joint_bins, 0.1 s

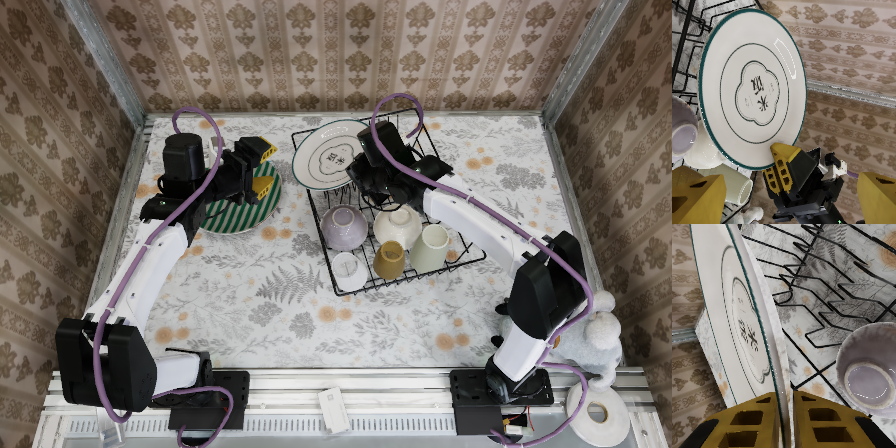R joints 38 99 87 -34 4 80, 389 -17 221, 59 36 -73, -47 -58 -67, 5. L joints -7 73 58 -10 37 -80, 367 154 284, 62 -70 -35, 33 -18 93, 63. Camera -164 24 992, 49 0 -87, 0 -100 0

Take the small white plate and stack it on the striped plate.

128 128 128 128 128 128 0 128 128 128 128 128 128 176
